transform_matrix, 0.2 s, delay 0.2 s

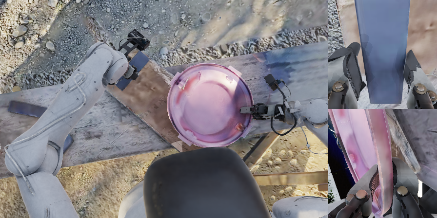R 321 -265 98, 26 84 -48, -14 -46 -88, 8. L 517 100 132, 17 -20 -97, -75 -66 0, 47. Camera 184 35 1247, 16 -2 -99, -15 -99 0
right matrix: 0.956 -0.136 0.261 0.321 -0.294 -0.462 0.837 -0.265 0.006 -0.876 -0.482 0.098; gripper: 0.008
left matrix: 0.638 -0.751 0.168 0.517 -0.725 -0.660 -0.198 0.100 0.260 0.005 -0.966 0.132; gripper: 0.047

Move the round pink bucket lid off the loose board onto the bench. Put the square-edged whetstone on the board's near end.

right matrix: 0.891 -0.229 0.391 0.305 -0.454 -0.444 0.773 -0.309 -0.003 -0.866 -0.500 0.094; gripper: 0.000
left matrix: 0.638 -0.751 0.172 0.485 -0.716 -0.660 -0.226 0.073 0.283 0.021 -0.959 0.130; gripper: 0.002
